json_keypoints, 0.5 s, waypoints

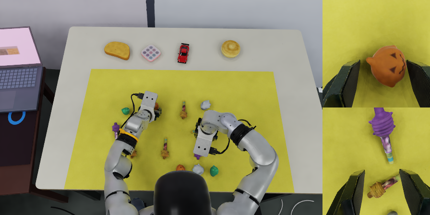R 294 -119 62, -1 0 -100, 32 95 0, 41. L 443 64 15, 65 -25 -71, -34 -94 2, 51. Camera -10 42 972, 43 -1 -90, -2 -100 0
{"right": {"points": [295.2, -119.2, 181.6, 283.8, -148.2, 61.7, 303.5, -90.3, 61.5]}, "left": {"points": [364.9, 94.7, 100.8, 431.4, 31.1, 16.0, 455.6, 97.9, 14.5]}}

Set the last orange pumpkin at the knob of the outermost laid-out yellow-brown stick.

{"right": {"points": [331.7, -135.0, 181.5, 331.7, -172.6, 62.9, 363.9, -114.7, 63.0]}, "left": {"points": [365.6, 92.1, 101.0, 431.7, 27.6, 16.3, 456.8, 95.2, 15.1]}}
